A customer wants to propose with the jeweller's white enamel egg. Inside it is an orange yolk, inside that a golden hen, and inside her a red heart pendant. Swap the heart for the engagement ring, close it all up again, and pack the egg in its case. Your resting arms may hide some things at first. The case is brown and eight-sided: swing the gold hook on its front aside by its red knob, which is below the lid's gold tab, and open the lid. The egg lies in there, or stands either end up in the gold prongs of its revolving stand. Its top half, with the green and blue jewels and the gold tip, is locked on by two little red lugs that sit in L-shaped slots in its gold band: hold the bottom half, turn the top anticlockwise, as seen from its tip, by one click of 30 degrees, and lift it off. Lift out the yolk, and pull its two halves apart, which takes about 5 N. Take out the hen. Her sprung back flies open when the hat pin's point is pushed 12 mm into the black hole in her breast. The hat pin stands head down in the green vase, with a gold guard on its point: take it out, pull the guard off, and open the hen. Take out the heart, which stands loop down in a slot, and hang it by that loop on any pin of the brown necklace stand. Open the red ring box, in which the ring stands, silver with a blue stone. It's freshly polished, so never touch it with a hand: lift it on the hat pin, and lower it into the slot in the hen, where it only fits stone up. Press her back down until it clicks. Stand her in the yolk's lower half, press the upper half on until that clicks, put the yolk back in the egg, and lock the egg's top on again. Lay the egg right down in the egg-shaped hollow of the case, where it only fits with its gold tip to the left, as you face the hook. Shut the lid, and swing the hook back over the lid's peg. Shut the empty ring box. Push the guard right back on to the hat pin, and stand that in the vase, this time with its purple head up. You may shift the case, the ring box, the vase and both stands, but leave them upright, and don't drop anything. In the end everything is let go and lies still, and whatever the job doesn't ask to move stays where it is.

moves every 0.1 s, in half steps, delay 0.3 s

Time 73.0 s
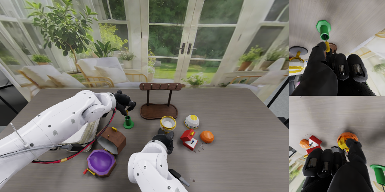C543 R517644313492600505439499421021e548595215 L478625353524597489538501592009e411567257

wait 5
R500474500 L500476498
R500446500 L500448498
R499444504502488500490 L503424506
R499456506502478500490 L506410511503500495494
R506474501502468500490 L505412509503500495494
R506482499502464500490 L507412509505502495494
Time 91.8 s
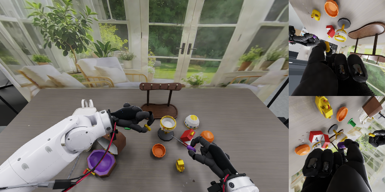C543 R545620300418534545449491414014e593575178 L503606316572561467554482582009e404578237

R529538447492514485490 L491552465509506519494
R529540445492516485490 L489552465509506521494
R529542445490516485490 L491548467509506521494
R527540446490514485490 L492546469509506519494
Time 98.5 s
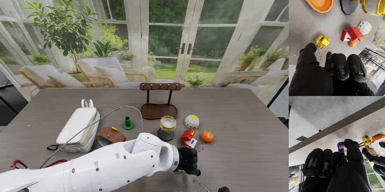C543 R564644268453569556423500436014e585565160 L538637295499599514600500510046e430577255

L501518504
L501536508
L497546508
L499544504
L498538502
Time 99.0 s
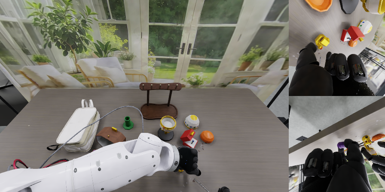C543 R564644268453569556423500436014e585565160 L538640296499599514600500509046e431577256

L500534502
L500520502500498500460
L500508498500498500460
L500502498500498500476
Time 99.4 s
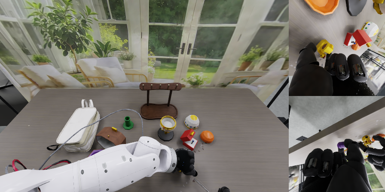C543 R564644268453569556423500436014e585565160 L538648297499599514600500510046e434578255

L500502498498500500476
L500502500498500500476
L500502500500486500490
L500502500500470500490
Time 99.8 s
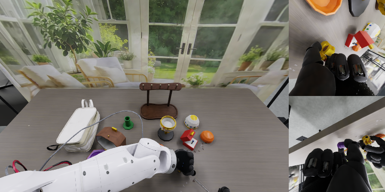C543 R564644268453569556423500436014e585565160 L538649297499599514599500510027e434579254

L499502494498466500490
L501502492498466500490
R493506509 L501502494498466498490
R486510516 L503502492498464498490
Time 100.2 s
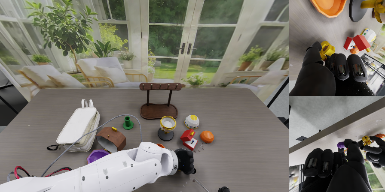C543 R564644268453569556423500436014e585566160 L538649298496599514596500527027e434581251

R483512521 L503502492498468498490
R484510518500502502490 L505502491498474498490
R486508514 L503502494498480500490
R491504509 L503502494498488500490
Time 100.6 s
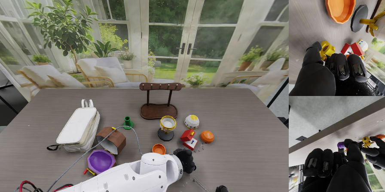C543 R563646270454569556423500436014e584567161 L538649298493599513587500550027e436585245

R493504509 L501502496498488500490
R491506509 L502502498500484500490
R490506512 L501502496500482500490
R490506512 L501502496498484498490
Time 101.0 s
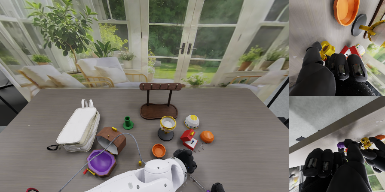C543 R561647272454569556423500436014e583570162 L538649298491599511581500559027e439587241

R493502509 L501502496498490498490
R497500505
hold
hold
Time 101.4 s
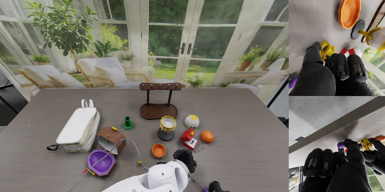C543 R559648274454569556423500436014e582572164 L538649297491599510574500567027e440589239

hold
R495500505502502500490
R489500508502504502490
R485500510
R489498510500504500490
R495498507
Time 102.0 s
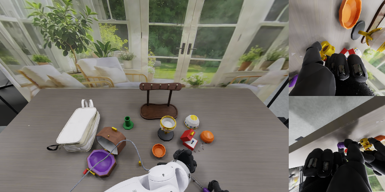C543 R558648274454568557422500437014e581573164 L538649297491599510574500568027e441589239

R496500503
hold
hold
hold
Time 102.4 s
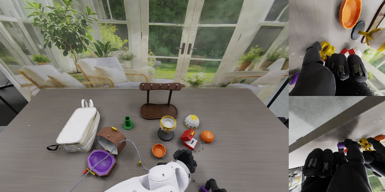C543 R557648275455568558421500439014e579574164 L538649297491599510574500568027e441589239

R498498502
R497498505
R495500505
R493500507
R491502509
R491502511
R495502507
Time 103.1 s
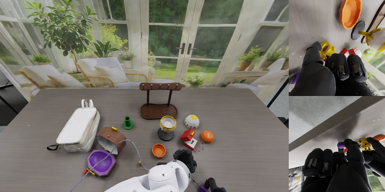C543 R556648276455568558421500439014e579575165 L538649297491599510574500568027e441589239

R495500507
R493500509
R490498512
R490498512
